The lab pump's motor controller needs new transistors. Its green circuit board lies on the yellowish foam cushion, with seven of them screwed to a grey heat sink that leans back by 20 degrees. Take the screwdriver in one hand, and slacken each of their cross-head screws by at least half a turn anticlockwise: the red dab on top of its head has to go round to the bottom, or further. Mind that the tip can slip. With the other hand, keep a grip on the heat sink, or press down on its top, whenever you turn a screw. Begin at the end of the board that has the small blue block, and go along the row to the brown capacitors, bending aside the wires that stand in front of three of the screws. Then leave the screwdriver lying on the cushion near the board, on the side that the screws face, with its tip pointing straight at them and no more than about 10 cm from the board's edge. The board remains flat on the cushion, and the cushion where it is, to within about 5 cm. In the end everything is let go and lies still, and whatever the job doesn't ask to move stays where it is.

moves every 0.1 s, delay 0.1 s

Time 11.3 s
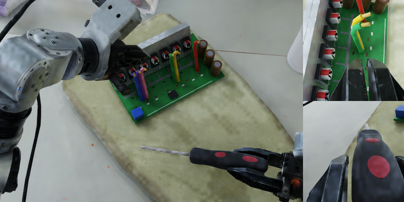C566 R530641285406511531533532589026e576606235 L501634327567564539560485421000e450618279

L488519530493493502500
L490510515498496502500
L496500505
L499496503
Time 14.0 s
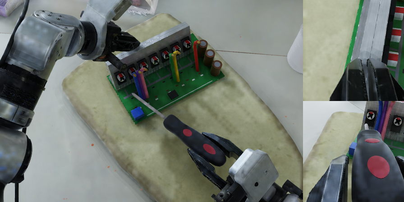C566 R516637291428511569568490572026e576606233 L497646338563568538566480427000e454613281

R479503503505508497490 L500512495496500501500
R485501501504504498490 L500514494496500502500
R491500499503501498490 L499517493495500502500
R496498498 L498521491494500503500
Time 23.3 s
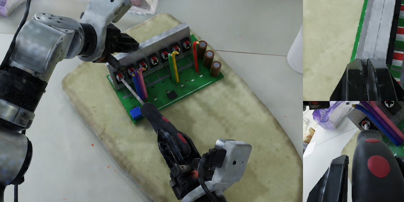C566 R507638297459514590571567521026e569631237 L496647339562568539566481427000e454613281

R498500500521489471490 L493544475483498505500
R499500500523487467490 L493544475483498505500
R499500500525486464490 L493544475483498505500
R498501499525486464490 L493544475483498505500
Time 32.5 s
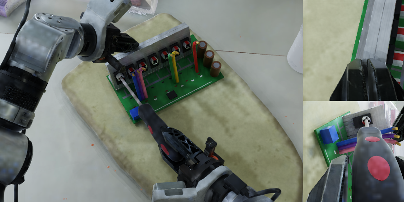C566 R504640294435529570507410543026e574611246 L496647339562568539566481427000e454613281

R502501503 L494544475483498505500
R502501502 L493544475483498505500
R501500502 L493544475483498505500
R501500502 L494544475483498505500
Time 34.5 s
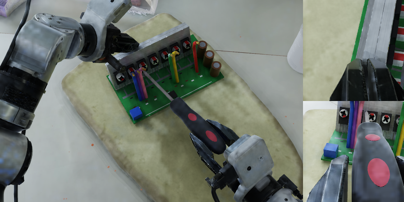C566 R518637297441514579580500560026e576605237 L496647339562568539566482427000e454614281

R483499492476515534490 L493544475483498505500
R490497496478514533490 L493544475483498505500
R495497500480513532490 L493544475483498505500
R499498503484512527490 L493544475483498505500
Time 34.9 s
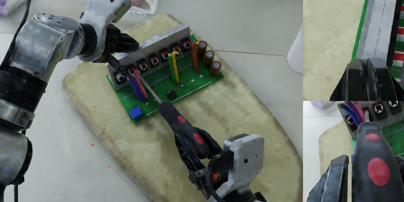C566 R513638296452517586581545537026e575613239 L496647339562568539566481427000e454613281

R499497504487511523490 L493544475483498505500
R499496503493507515490 L493544475483498505500
R498495503497504510490e498509498 L493544475483498505500
R498494502499502506490 L493544475484498506500
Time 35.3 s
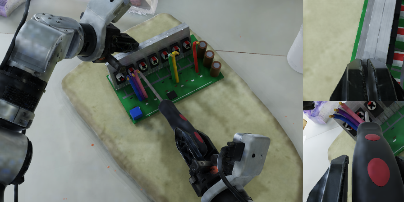C566 R514639298458520589572567519026e574618240 L496647339563568539566481427000e454613281

R498493501501500504490 L493544475484498506500
R499493501 L494544475484498506500
R498493500502499502490 L493544475483498505500
R498493500 L493544475483498505500
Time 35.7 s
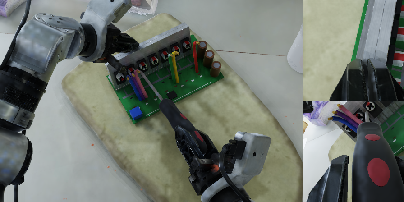C566 R514639298459520589571568517026e574619240 L496647339562568539566482427000e454613281

R498494500 L493544475483498505500
R499495500 L493544475483498505500
R500497500 L493544475483498505500
R499498500 L493544475483498505500
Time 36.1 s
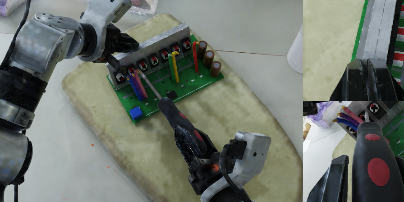C566 R513638298458519589570569518026e574619240 L496647339562568539566481427000e454613281

L493544475483498505500
L493544475483498505500
L493544475484498505500
L493544475484498506500
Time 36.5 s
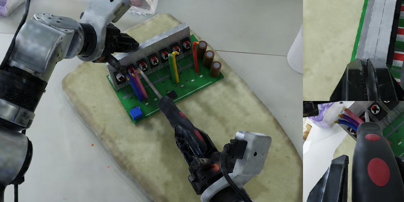C566 R513638298458519589570569518026e574618240 L496647339563568539566481427000e454613281

R503495501505492488490 L494545474483498505500
R506490502510485475490 L494547473482498505500
R504493500518482463490 L495548472482499505500
R498498497522482460490 L495549471481499505500
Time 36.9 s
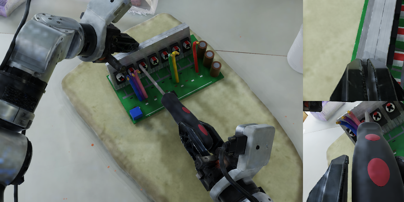C566 R515634299453519586579552532026e575611239 L496647339562568539566481427000e454614281

R495501496528482457490 L496549470481499505500
R497501499530483455490 L496551469480499505500
R496502498526486462490 L496550469481499505500
R496503498520490470490 L496550469481499505500
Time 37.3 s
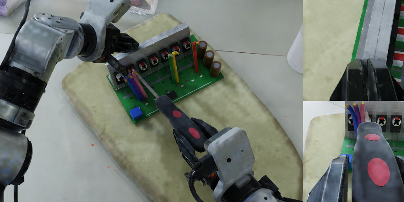C566 R512634297443520580581495559026e576605239 L496647339563568539566481427000e454613281

R496504496512495482490 L496550469481499505500
R495504496506497490490 L496550470480499505500
R494503496502499496490 L496550470480499505500
R494503496 L496550469480499505500
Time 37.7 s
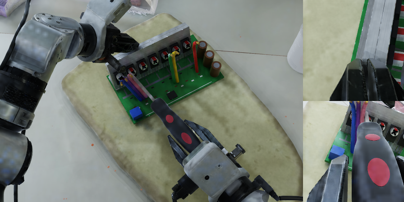C566 R509634295441521578571469563026e575604240 L496647339563568538566481427000e454614281

R497503497498501501490 L496550469481499506500
R499502499497502503490 L496550469481499506500
R505504502491505512490 L496550469481499505500
R510506504484509521490 L496550469481499505500
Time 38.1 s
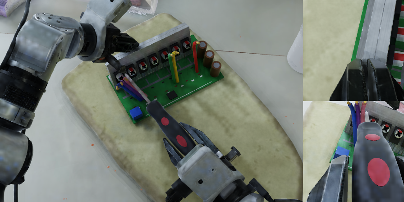C566 R508634294441521578572470563026e575606241 L496647339563568539566481427000e454613281

R512508506476514532490 L496550469481499505500
R512508507471518539490 L496550469481499505500
R509507507469520542490 L496550469480499505500
R508507506469520541490 L496550469480499505500
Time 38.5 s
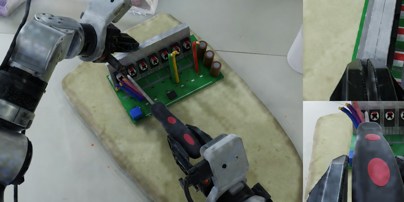C566 R510636295445519581583516553026e575609240 L496648339562568539566482427000e454613281

R506507505473518536490 L496550469480499505500
R503506503477515531490 L496550469481499505500
R502505503484510521490 L496550469481499505500
R503504502489507513490 L496550469481499505500
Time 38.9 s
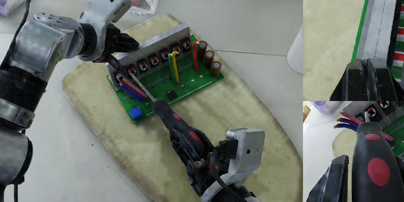C566 R512637297453521586574562526026e575615240 L496648339563568539566481427000e454613281

R503503501494503506490 L496550469480499505500
R501502500497502503490 L496550469480499505500
R501503500e500504496 L496550469480499505500
R501503500 L496550469481499505500
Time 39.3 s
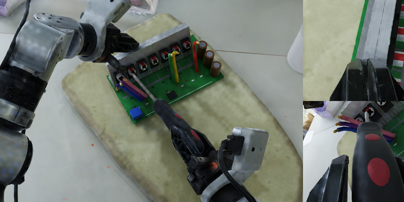C566 R512637297454522586569570519026e574616240 L496647339563568539566481427000e454613281

R501501501 L496550469481499505500
L496550469481499505500
L496550469480499505500
R502502500 L496550469480499505500
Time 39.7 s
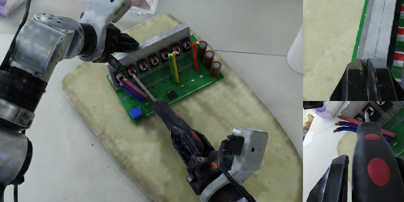C566 R512637297455522586569570518026e574617240 L496648339563568539566481427000e454613281

R501502500 L496550469480499505500
L496550469481499505500
L496550469481499505500
L496550469481499505500
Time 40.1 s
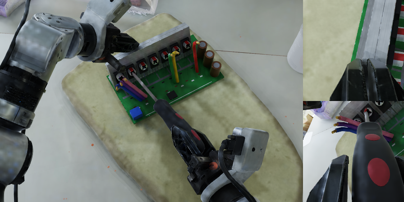C566 R512637298455522586569570518026e574617239 L496648339563568539565481427000e454613281

L496550469480499505500
L496550469480499505500
R501500500 L496550469480499505500
R502500500500499500490 L496550469481499505500
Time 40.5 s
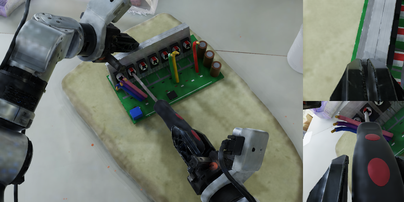C566 R512638297455523586569570518026e574617239 L496647339563568538565481427000e454613281

R502500501 L496550469481499505500
R501500502 L496550469481499505500
R499501502 L496550469480499505500
R499500502 L496550469480499505500
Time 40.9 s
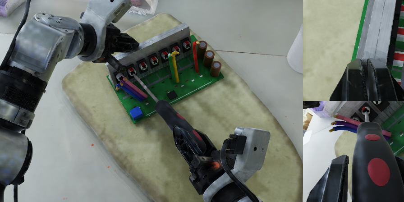C566 R513638298454523586569570518026e575616239 L496648339563568539565481427000e454613281

R498499502 L496550469480499505500
R499499502 L496550469481499505500
R499499502 L496550469481499506500
L496550469481499506500
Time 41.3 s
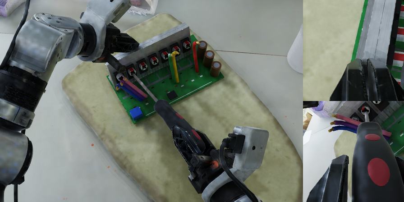C566 R512638298454523586569570518026e574617239 L496648339563568538565481427000e454613281

L496550469480499505500
L496550469480499505500
L496550469481499505500
L496550469481499505500
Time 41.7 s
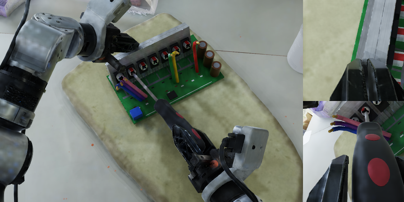C566 R512638298454523586569570518026e574617240 L496648339563568538565481427000e454613281

L496550469481499505500
L496550469480498505500
L496550469480498505500
R499500501 L496550469480499505500
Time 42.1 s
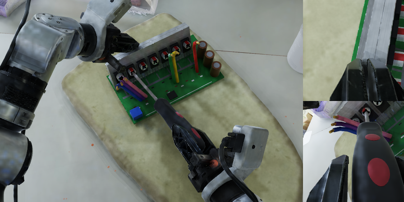C566 R512638298454523586569570519026e574617240 L496648339563568539566481427000e454614281

R498501502 L496550469481499505500
R498501502501500498490 L496550469481499505500
R499501502502499497490 L496550469481499505500
R498501502509495487490 L496550469480499505500
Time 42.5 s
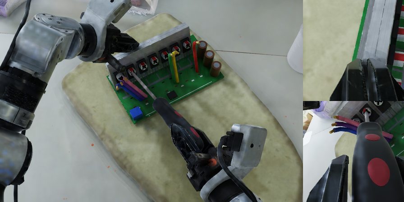C566 R512638299454523586569570519026e574617240 L496648339562568539566482427000e454614281

R498501503515492479490 L496550469480499505500
R498501502520488470490 L496550469480499505500
R498501501523487466490 L497550468480499505500
R498500499524486464490 L496550468480499505500
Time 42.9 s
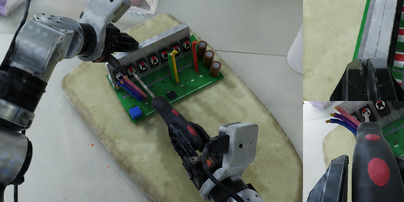C566 R511638299451521585582545536026e574615241 L496648339563567539566481427000e454614281

R499500499525486464490 L497550468480499505500
R499501499525486464490 L497550468480499505500
R499501499525486464490 L496550469480499505500
R499501499525486464490 L496550469480499505500
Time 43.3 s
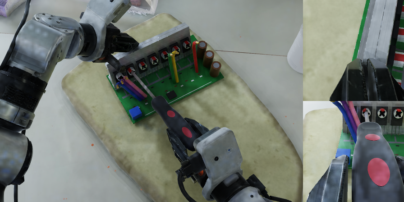C566 R510639299445520581582495557026e575611242 L496648339562568539566481427000e454613281

R500501499525486464490 L496550469480499505500
R499501499525486464490 L496550469481499505500
R499501499525486464490 L496550469481499505500
R500502499524486464490 L497550469481499505500
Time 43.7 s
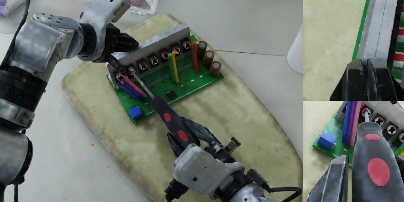C566 R509639298440523577558446561026e575607243 L496648339563568539566481427000e454613281

R500502500524486464490 L496550469480499505500
R500501500520489470490 L496550469480499505500
R501502500517491476490 L496550468480499505500
R502501499507497491490 L496550468481499505500
